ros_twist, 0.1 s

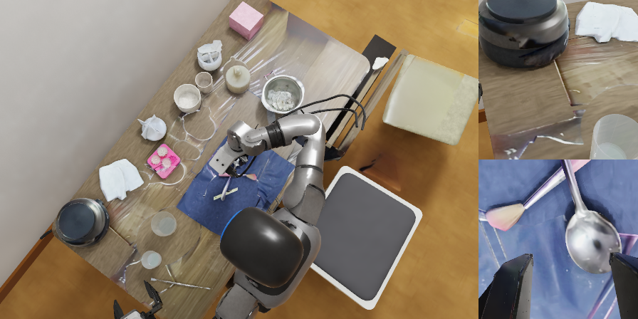R 220 -178 116, -6 16 -99, 99 -12 -8, 32. L 227 275 192, 88 -37 -30, -38 -93 5, 82. Camera 56 49 1202, 14 -20 -97, -82 -57 0

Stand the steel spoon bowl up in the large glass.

right_twist: {linear: {x: 0.021, y: 0.026, z: -0.020}, angular: {x: -0.16, y: 0.08, z: 0.29}}
right_gripper: {position: 0.032}
left_twist: {linear: {x: 0.000, y: 0.000, z: 0.000}, angular: {x: 0.00, y: 0.00, z: 0.00}}
left_gripper: {position: 0.082}
